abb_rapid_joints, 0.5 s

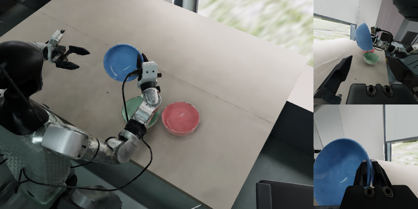R joints -41 -22 -2 17 37 6 41, 411 -78 208, 67 70 25, 74 -66 -12, 8. L joints -27 44 7 -5 -50 33 -62, 301 93 196, 32 -95 2, -93 -31 19, 82. Camera -242 -575 1022, 50 33 -80, 55 -83 0
T_ROB_R: MoveAbsJ [-40.9,-22.4,-1.5,17.0,36.8,6.4,41.3], vmax, fine, tool0;
T_ROB_R: g_MoveTo 7.9;
T_ROB_L: MoveAbsJ [-27.5,44.4,7.1,-4.7,-49.5,33.3,-62.5], vmax, fine, tool0;
T_ROB_L: g_MoveTo 81.6;

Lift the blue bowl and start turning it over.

T_ROB_R: MoveAbsJ [-46.1,-18.1,-3.0,32.9,35.8,-12.9,56.6], vmax, fine, tool0;
T_ROB_R: g_MoveTo 0.0;
T_ROB_L: MoveAbsJ [-31.3,40.1,3.1,-4.3,-49.2,32.5,-61.2], vmax, fine, tool0;
